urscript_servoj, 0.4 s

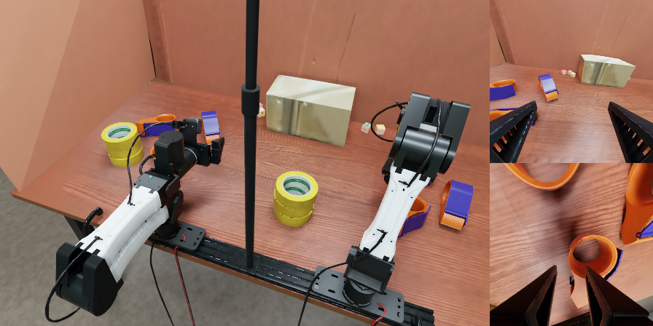R joints -7 108 76 -60 10 6, 326 -329 78, -5 -17 -98, -26 -95 18, 38. L joints -2 2 0 -5 0 -6, 244 241 177, 99 -4 -12, -2 -99 10, 100. Camera -396 -123 733, 70 26 -67, 35 -94 0
servoj([-0.1268, 1.8850, 1.3296, -1.0419, 0.1729, 0.1130]) # right
rq_move(158) # right
servoj([-0.0347, 0.0395, 0.0006, -0.0852, -0.0008, -0.0997]) # left
rq_move(0) # left

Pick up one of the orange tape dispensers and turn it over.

servoj([-0.1436, 1.8368, 1.2265, -0.9511, 0.1225, -0.0478]) # right
rq_move(160) # right
